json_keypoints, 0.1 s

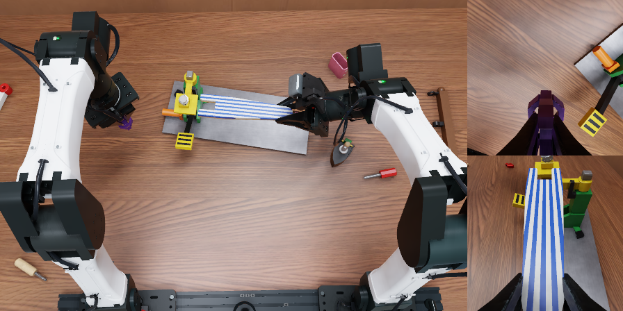R 373 -79 168, 11 86 -50, 99 -12 2, 30. L 369 250 171, 2 -5 -100, 58 -81 5, 9. Camera 27 32 912, 33 -1 -95, -2 -100 0
{"right": {"points": [359.8, -182.0, 228.4, 348.6, -76.2, 167.4, 398.4, -82.2, 168.6]}, "left": {"points": [366.9, 255.9, 290.6, 377.4, 238.7, 171.5, 360.7, 261.9, 170.1]}}

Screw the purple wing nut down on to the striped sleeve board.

{"right": {"points": [359.9, -181.9, 228.4, 363.6, -78.0, 167.7, 383.4, -80.3, 168.2]}, "left": {"points": [363.1, 228.3, 329.9, 383.8, 212.7, 212.3, 368.7, 225.5, 209.6]}}
